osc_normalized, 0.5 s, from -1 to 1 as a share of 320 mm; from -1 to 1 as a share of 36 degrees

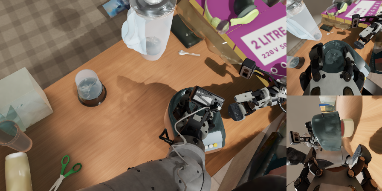R 342 -336 102, 27 95 -16, -5 -15 -99, 119. L 386 -228 187, 63 -69 -35, -77 -61 -19, 59. Camera 205 45 847, 37 -21 -90, -50 -87 0

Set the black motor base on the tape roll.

[0.000, 0.000, 0.000, 0.000, 0.000, 0.000, -1.00, -0.001, -0.004, -0.023, 0.000, 0.000, 0.000, 0.69]
